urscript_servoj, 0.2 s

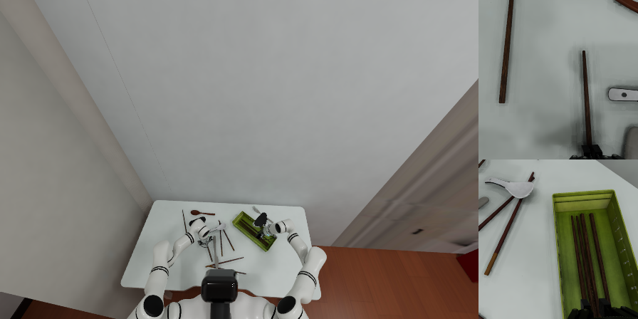R joints 46 84 -128 -59 82 54 -28, 456 -177 70, 25 31 -91, 74 -67 -2, 15. L joints -60 -105 129 49 -51 -70 -67, 420 159 20, 16 7 -98, 40 -92 0, 5. Camera -73 -64 1306, 70 1 -72, 1 -100 0
servoj([0.7991, 1.4736, -2.2347, -1.0369, 1.4254, 0.9430, -0.4891]) # right
rq_move(193) # right
servoj([-1.0409, -1.8368, 2.2584, 0.8512, -0.8961, -1.2243, -1.1762]) # left
rq_move(233) # left

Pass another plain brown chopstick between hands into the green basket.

servoj([0.8090, 1.4191, -2.2245, -1.2006, 1.3944, 0.9793, -0.2046]) # right
rq_move(141) # right
servoj([-1.0439, -1.7618, 2.2262, 0.9903, -0.9314, -1.3016, -1.1888]) # left
rq_move(255) # left
